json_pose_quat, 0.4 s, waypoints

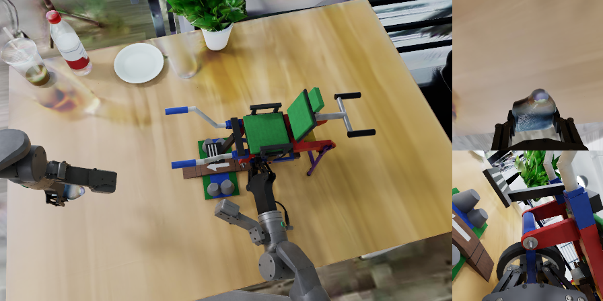R 480 -13 76, 96 27 0, 13 -48 87, 11. L 351 407 133, 17 13 -98, -98 -6 -18, 50. Camera 123 25 878, 43 4 -90, 10 -100 0
{"right": {"position": [0.480, -0.013, 0.076], "rotation": [0.269, 0.557, 0.435, 0.655], "gripper": 0.011}, "left": {"position": [0.351, 0.407, 0.133], "rotation": [0.109, -0.726, 0.679, -0.018], "gripper": 0.050}}

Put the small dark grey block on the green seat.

{"right": {"position": [0.480, -0.014, 0.076], "rotation": [0.270, 0.557, 0.434, 0.654], "gripper": 0.000}, "left": {"position": [0.458, 0.313, 0.202], "rotation": [0.140, -0.627, 0.761, -0.091], "gripper": 0.010}}
